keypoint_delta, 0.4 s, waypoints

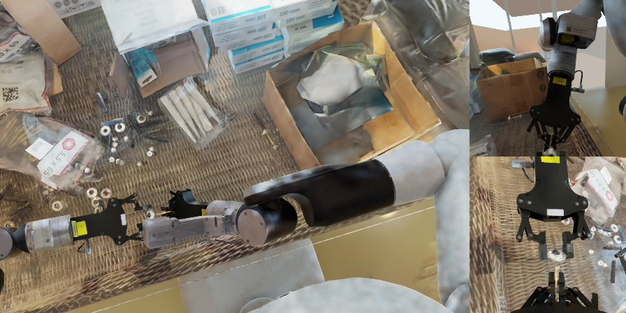R -132 830 84, -73 67 14, -8 -28 96, 4. L -171 812 74, 96 17 21, 19 10 -98, 23. Camera 932, 0 97 23, 100 0 0

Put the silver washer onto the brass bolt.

R500500500500499504500501496 L513490492496507521494504509
